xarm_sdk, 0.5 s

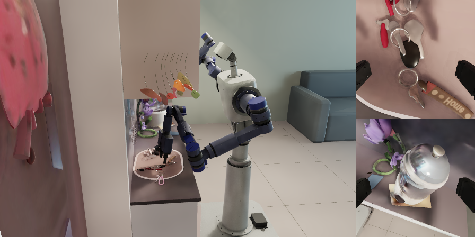R 298 -454 433, 80 3 -60, 30 -88 35, 82. L 462 188 51, 14 7 -99, 19 -98 -5, 82. Camera 534 1778 871, -9 -93 -34, -100 10 0
right.set_servo_cartesian([298.0, -453.6, 433.2, 149.4, -45.8, 41.8])
right.set_gripper_position(850)
left.set_servo_cartesian([462.0, 188.0, 51.1, -177.3, -8.8, 10.4])
left.set_gripper_position(847)

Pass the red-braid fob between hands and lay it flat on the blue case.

right.set_servo_cartesian([297.9, -453.9, 433.1, 149.4, -45.8, 41.8])
left.set_servo_cartesian([462.8, 187.9, 48.2, -176.5, -8.8, 10.5])
left.set_gripper_position(825)
